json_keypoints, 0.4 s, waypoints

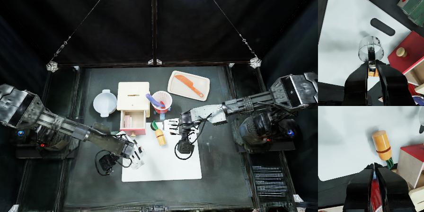R -7 -69 101, 0 30 -96, 2 96 30, 0. L -87 87 115, 11 -12 -99, 84 54 3, 12. Camera -239 9 919, 40 -3 -91, -3 -100 1
{"right": {"points": [-6.7, -104.6, 215.9, -7.4, -78.7, 98.3, -7.0, -59.6, 104.2]}, "left": {"points": [-100.1, 101.0, 233.3, -73.9, 95.2, 115.3, -100.6, 78.3, 114.4]}}

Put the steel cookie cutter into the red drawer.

{"left": {"points": [-26.6, 104.2, 328.0, -4.1, 98.9, 209.8, -17.5, 84.0, 209.7]}}
